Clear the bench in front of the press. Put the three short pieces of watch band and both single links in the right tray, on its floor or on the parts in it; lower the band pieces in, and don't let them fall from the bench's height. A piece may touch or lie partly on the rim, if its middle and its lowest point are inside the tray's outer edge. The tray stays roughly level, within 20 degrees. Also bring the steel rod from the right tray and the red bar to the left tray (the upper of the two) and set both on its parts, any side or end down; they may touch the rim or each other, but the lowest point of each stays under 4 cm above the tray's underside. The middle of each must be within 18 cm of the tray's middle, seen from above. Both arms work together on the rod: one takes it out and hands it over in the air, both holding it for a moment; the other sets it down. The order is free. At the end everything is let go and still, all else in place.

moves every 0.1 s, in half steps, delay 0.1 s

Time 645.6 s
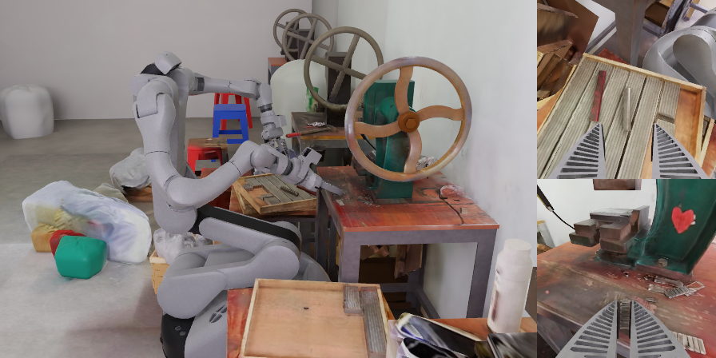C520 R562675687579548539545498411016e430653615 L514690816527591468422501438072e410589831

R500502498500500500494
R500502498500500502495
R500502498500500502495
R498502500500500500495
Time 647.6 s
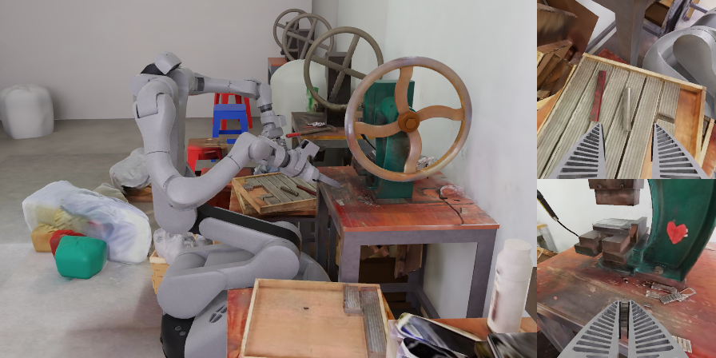C520 R559667684579548538545498411011e430652614 L514690816527591468422501438072e410589831

R458512440
R468516463
R470520463498504502500
R466514447500506502500
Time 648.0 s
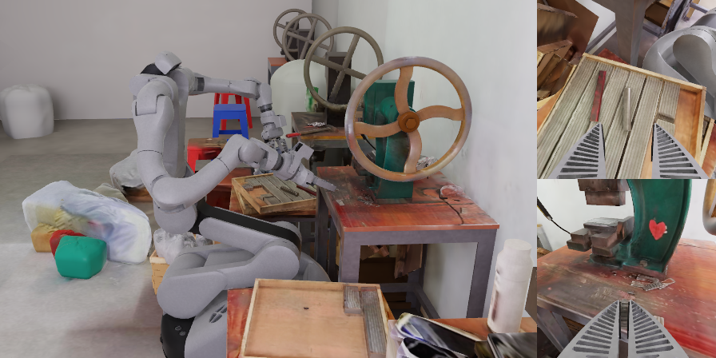C520 R554667674580548536542498409011e422651608 L514690816527591468422501438072e410589831

R460518440500506502500
R468520465
R472526465500502502500
R476524446500504502500
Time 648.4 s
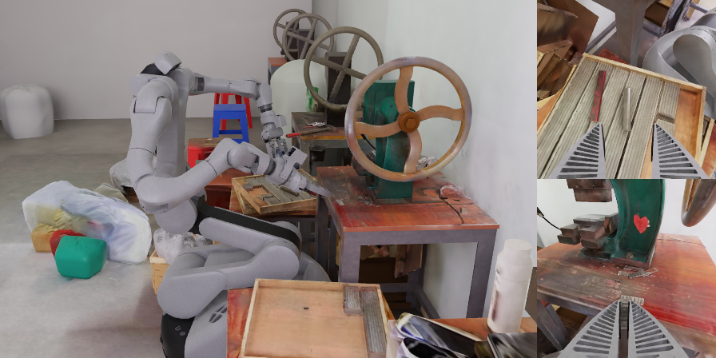C520 R549668664581548533538498408011e412649603 L514690816527591468422501438072e410589831

R471532435498506502500
R478526460
R482532464498504502500
R490534445
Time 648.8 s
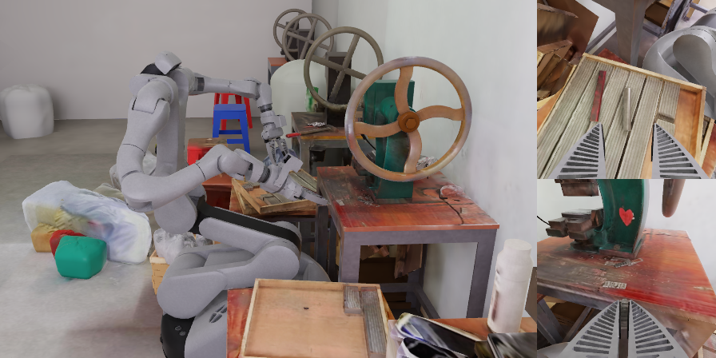C520 R545672654582548530535498406011e403646599 L514690816527591468422501438072e410589831

R487542433500506502500
R488534457
R490536463500504502500
R496538446498504500500
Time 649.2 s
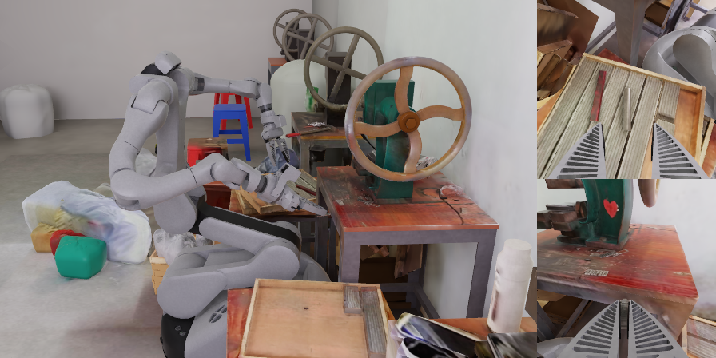C520 R543677644583548528532498405011e396644597 L514690816527591468422501438072e410589831

R497546434498506502500
R496534458
R496532458500504500500
R498536446500506500500
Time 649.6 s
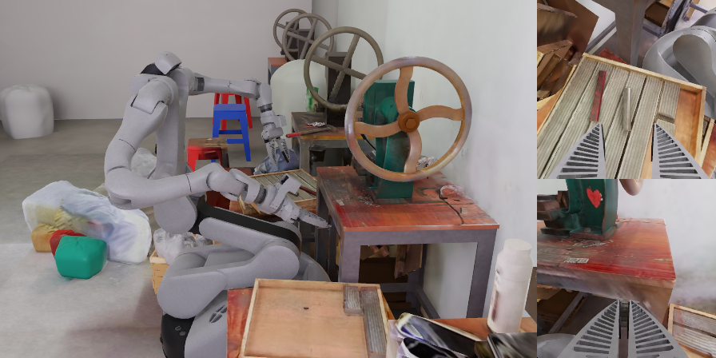C520 R543683634584548525529498404011e392643596 L514690816527591468422501438072e410589831

R497546436500506502500
R498530460
R496530458498504500500
R498536444498506500500
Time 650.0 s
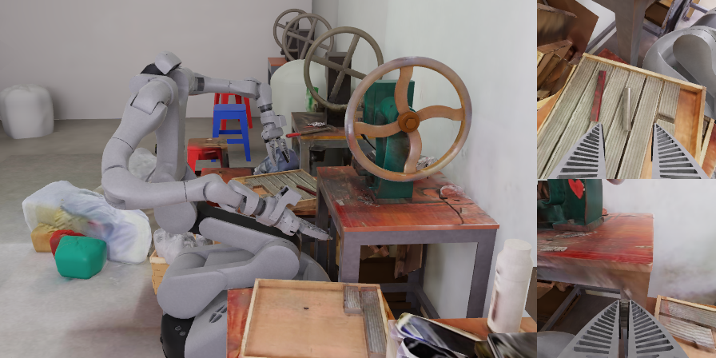C520 R543690624585548522526498404011e390642596 L514690816527591468422501438072e410589831

R497546434500506500500
R498530458
R496530458500504500500
R497536448498506502500
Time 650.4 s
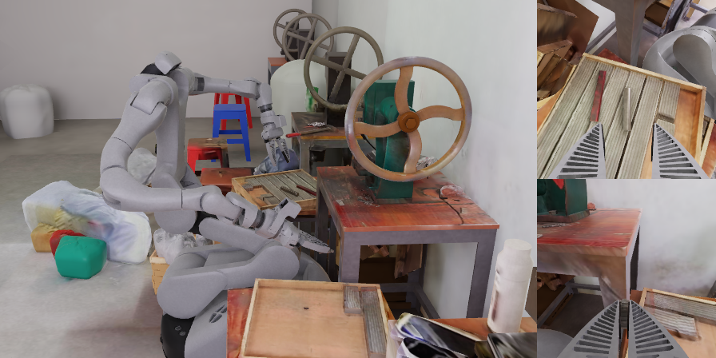C520 R544696614586548519523498403011e389642597 L514690816527591468422501438072e410589831

R497544436498506502500
R498528462
R502524460500504498500
R501532450500504500500
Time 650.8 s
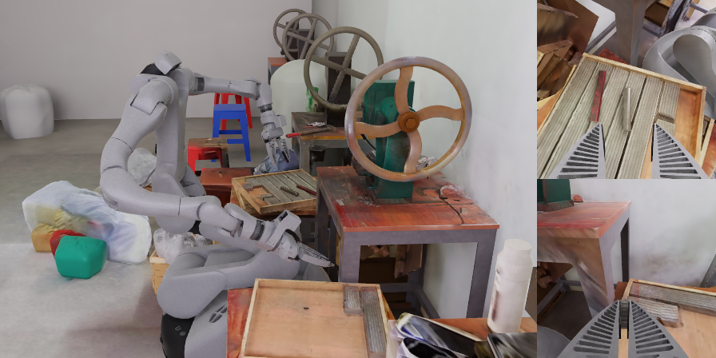C520 R543702604586549516520498402011e389643597 L514690816527591468422501438072e410589831

R500540438500506500500
R502524460
R502524462500504500500
R503532449498504500500
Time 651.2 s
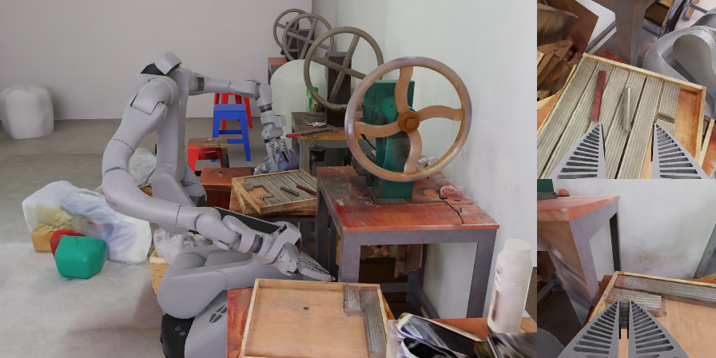C520 R543709594586549513516499401011e390644598 L514690816527591468422501438072e410589831

R504538437498506500500
R504522461
R503532474
R502554476500502498500
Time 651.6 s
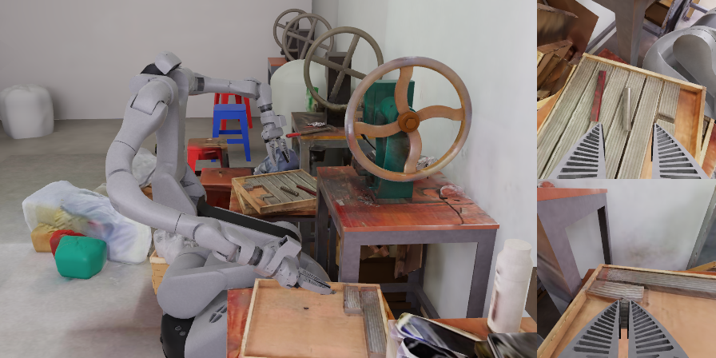C520 R543715585586549511513498401011e393646600 L514690816527591468422501438072e410589831

R503560468
R506532481
R507514491500500498516
R504514502500500500516
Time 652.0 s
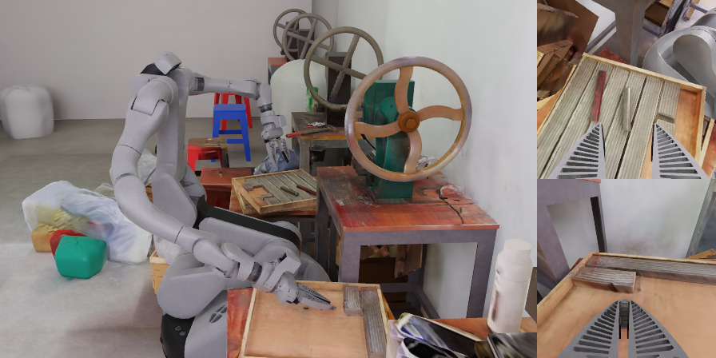C520 R543725580587549509512498401014e397649603 L514690816527591468422501438072e410589831

R500512502498500500510
R500504502
R500500502
R500498502
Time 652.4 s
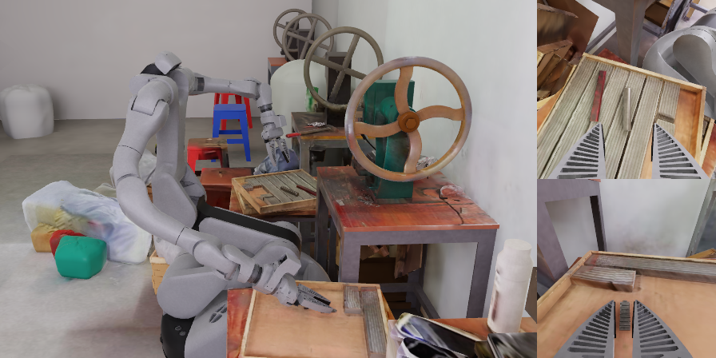C520 R543726580587548509511498401026e398650603 L514690816527591468422501438072e410589831

R498488502
R496480500
R494458501
R494440501
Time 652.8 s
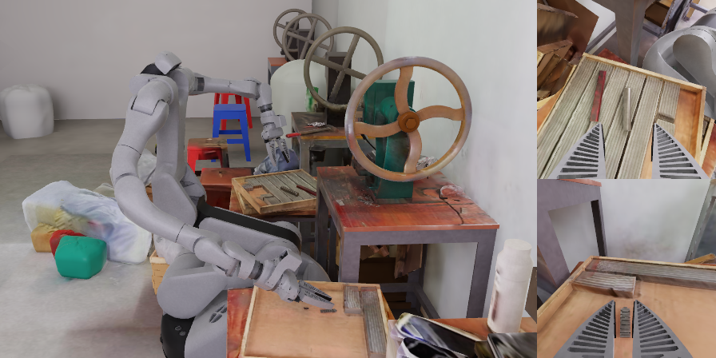C520 R544721580588548509511498401026e397648602 L514690816527591468422501438072e410589831

R492466505
R490500505
R492508501
R494506501
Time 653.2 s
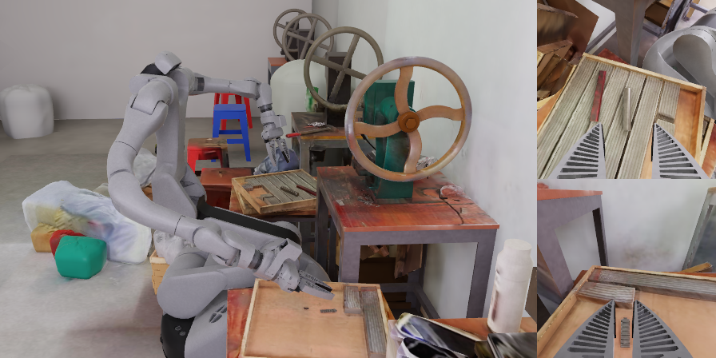C520 R544714580587548509512497401026e394646599 L514690816527591468422501438072e410589831

R496506500
R496506500
R496504500
R496504500
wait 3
R502476542500498502500
R507450584500496502500
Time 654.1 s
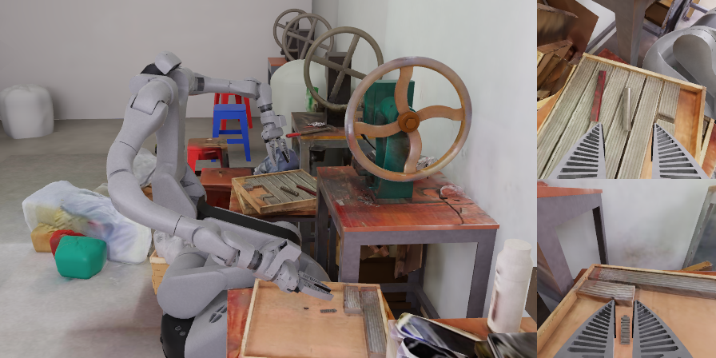C520 R543714581587549509512498401026e393645599 L514690816527591468422501438072e410589831

R507438606500492502500
R505442606500492504500
R505440604498494504500
R507438602498494502500
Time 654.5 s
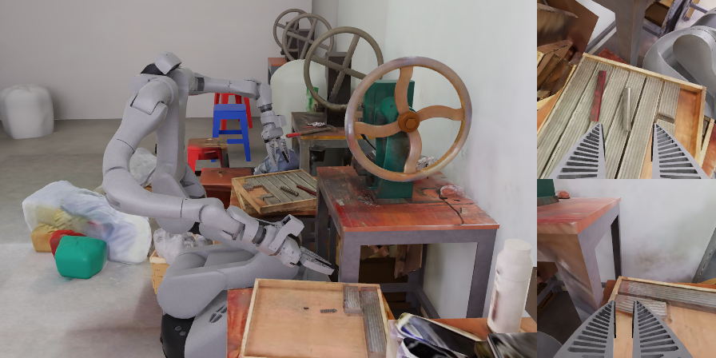C520 R545703601585551512515498401026e391643597 L514690816527591468422501438072e410589831

R507436604500494502500
R510432601500494500500
R513430605500494500500
R515428605500494500500
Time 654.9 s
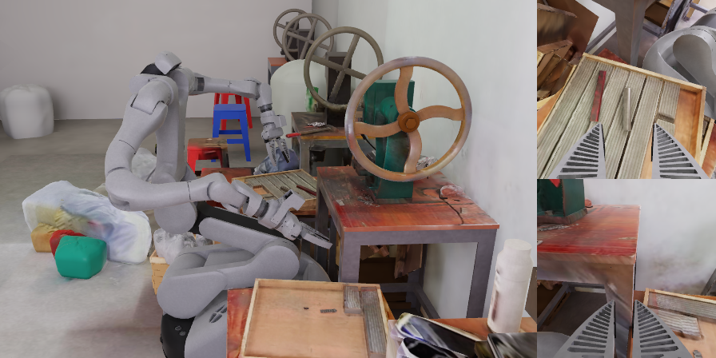C520 R545691622584553515519498402026e394644598 L514690816527591468422501438072e410589831

R517434587500494500500
R517444571
R517450563498496498500
R513460545
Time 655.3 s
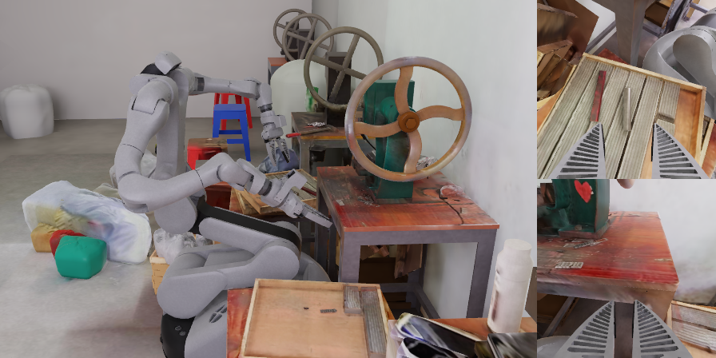C520 R547682639582554518522498402026e403648600 L514690816527591468422501438072e410589831

R517462545
R516464561500498500500
R521456568502496500500
R521462546
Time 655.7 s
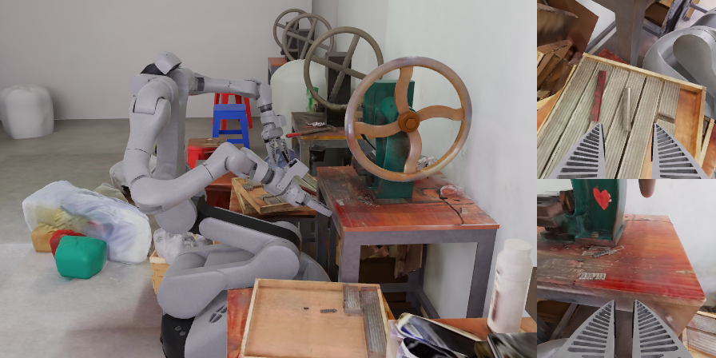C520 R548677649581556519524498403026e411651605 L514690816527591468422501438072e410589831

R521466548500498498505
R522470560500496498505
R529464565e560498520
R523470546502498498500e549492507
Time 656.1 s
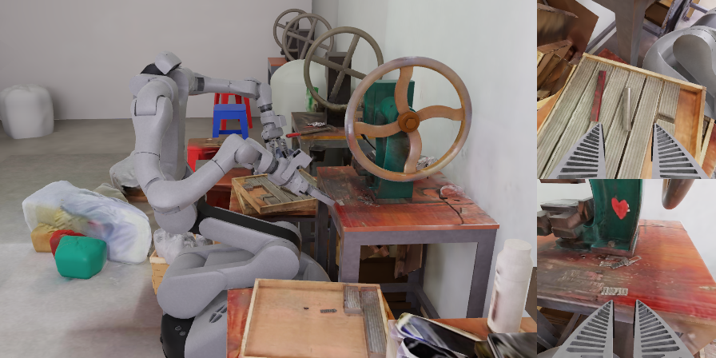C520 R551673661580556521527498404030e421653611 L514690816527591468422501438072e410589831

R525470532500500498505
R523478532
R520480536502498498500e535494510
R517482528e528490499
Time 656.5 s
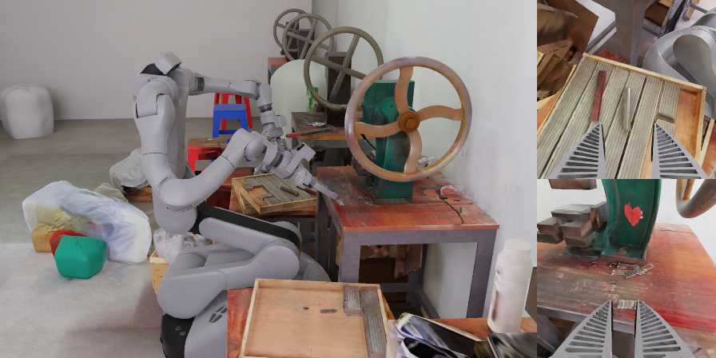C520 R554670669580556522527498404034e429653614 L514690816527591468422501438072e410589831

R518484516500500498500
R514486515
R510488515
R507490513e517492494
